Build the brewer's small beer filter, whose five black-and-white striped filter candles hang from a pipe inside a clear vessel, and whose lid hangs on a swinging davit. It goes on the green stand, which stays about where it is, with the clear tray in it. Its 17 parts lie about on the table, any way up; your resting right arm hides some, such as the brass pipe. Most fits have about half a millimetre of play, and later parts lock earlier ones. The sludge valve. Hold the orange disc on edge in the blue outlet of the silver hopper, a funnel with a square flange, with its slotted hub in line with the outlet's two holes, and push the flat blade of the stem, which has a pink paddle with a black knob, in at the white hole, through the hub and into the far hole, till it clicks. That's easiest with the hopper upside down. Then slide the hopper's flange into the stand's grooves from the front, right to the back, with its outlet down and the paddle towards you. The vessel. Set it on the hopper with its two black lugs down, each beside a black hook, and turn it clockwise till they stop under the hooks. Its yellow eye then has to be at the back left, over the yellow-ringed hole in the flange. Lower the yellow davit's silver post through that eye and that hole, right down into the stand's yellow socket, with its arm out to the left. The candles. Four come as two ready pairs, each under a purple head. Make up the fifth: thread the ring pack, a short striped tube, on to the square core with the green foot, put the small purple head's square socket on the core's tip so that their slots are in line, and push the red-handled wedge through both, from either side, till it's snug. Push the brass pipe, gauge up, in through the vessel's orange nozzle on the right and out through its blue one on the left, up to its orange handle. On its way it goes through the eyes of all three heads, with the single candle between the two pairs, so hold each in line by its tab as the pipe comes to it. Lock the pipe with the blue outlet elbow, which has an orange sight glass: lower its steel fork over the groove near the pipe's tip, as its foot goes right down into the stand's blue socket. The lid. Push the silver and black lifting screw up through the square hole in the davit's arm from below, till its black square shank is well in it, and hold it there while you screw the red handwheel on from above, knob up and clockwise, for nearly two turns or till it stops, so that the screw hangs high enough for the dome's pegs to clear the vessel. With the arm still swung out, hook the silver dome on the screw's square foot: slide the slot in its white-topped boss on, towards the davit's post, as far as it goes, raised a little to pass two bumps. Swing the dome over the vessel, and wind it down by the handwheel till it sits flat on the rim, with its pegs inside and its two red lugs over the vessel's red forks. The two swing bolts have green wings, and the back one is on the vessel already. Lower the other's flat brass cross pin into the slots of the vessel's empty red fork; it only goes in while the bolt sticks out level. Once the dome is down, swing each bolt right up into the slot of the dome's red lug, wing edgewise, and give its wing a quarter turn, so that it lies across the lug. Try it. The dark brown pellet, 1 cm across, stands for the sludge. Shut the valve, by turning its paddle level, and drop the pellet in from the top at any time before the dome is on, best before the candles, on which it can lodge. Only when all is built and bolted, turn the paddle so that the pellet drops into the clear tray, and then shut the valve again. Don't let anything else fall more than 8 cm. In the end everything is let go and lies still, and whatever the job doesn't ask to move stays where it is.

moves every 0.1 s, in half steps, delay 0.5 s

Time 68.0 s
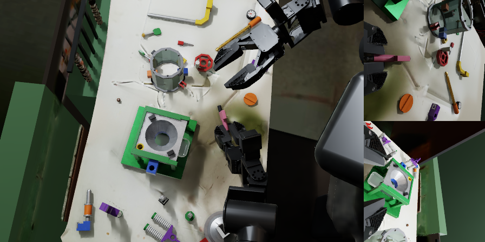C573 R521722344421537451463534586054e654678373 L531772329477556580596503526013e535711197

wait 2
L499502498497500499514
L499502498497500499514
L500500500500500500512
L497494504503500501506
L496494502
L496496500
L496496500
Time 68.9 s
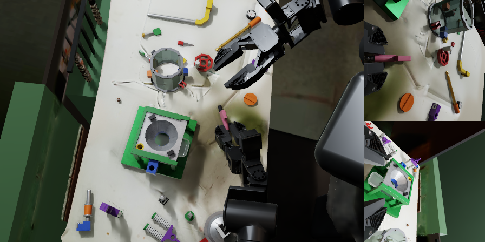C573 R521722344421537451463534586054e654678373 L531773329477557579596502526017e535711197

L496496500
L496496500
L496496500
L496496500
